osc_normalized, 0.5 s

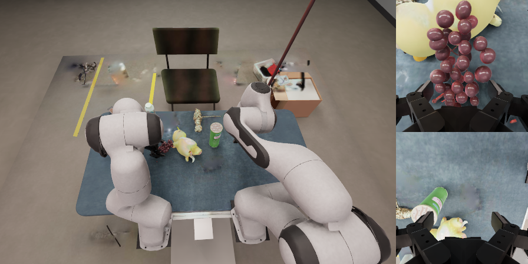R 322 -173 302, 2 12 -99, -100 0 -2, 85. L 391 218 26, 5 -62 -79, -100 0 -6, 81. Camera -134 31 1109, 51 -3 -86, -5 -100 0

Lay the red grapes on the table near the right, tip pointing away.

[0.000, 0.000, 0.000, 0.000, 0.000, 0.000, -1.00, 0.012, 0.002, -0.004, -0.008, -0.001, 0.001, 0.62]
